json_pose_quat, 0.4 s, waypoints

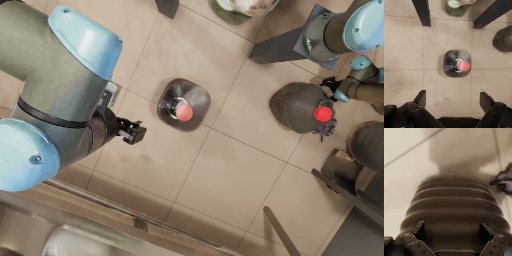R -60 -713 156, -51 28 -81, -48 -88 0, 88. L -461 170 988, 0 -12 -99, 0 -99 12, 87. Camera -314 85 1531, -18 -14 -97, 43 -90 5
{"right": {"position": [-0.060, -0.713, 0.156], "rotation": [0.079, -0.922, 0.235, 0.298], "gripper": 0.088}, "left": {"position": [-0.461, 0.170, 0.988], "rotation": [0.059, 0.998, 0.000, -0.001], "gripper": 0.087}}

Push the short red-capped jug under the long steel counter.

{"right": {"position": [-0.075, -0.708, 0.162], "rotation": [0.080, -0.919, 0.236, 0.304]}, "left": {"position": [-0.460, 0.170, 0.988], "rotation": [0.058, 0.998, 0.000, -0.001]}}
